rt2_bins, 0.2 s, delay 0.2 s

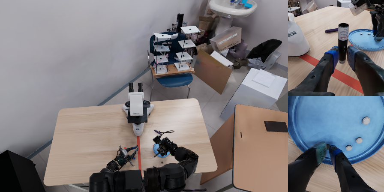R 237 -175 15, 0 2 -100, 55 -84 -1, 8. L 263 11 80, 54 -84 0, -84 -54 0, 12. Camera -114 -37 1285, 56 -3 -83, -9 -100 -2

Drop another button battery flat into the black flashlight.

0 135 152 150 128 127 127 247 128 128 128 128 128 128 255
